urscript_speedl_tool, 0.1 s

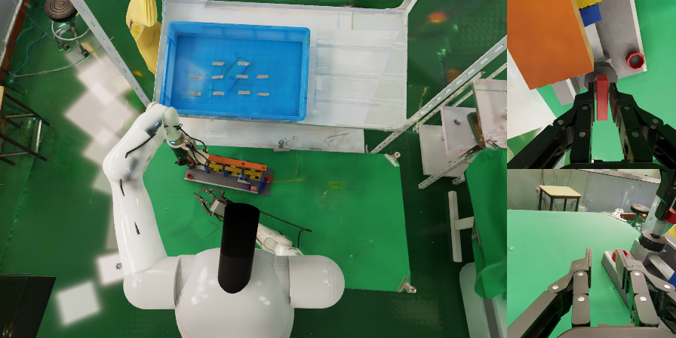R -230 1270 299, -82 14 55, 51 -23 83, 25. L -265 1235 427, 1 100 0, -46 0 -89, 15. Camera 1347, 1 95 30, 100 -1 0

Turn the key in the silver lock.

speedl(in_tool([0.000, 0.000, 0.000, 0.00, 0.00, 0.00]), a=5) # right
rq_move(187) # right
speedl(in_tool([0.000, 0.000, 0.000, 0.02, 0.03, -1.84]), a=5) # left
rq_move(255) # left
